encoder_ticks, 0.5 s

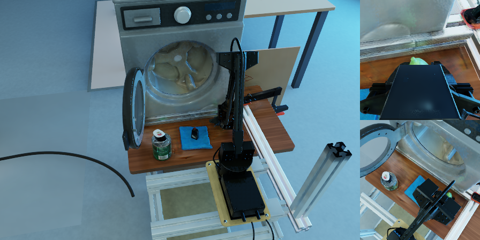R joints -5 29 66 5 -55 1, 259 -39 27, 76 -13 -64, -16 -99 0, 28. Camera -459 236 806, 69 -11 -72, -16 -99 0
1994,2376,2801,2102,1420,2062,28

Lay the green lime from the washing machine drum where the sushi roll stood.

1993,2400,2792,2101,1399,2063,50
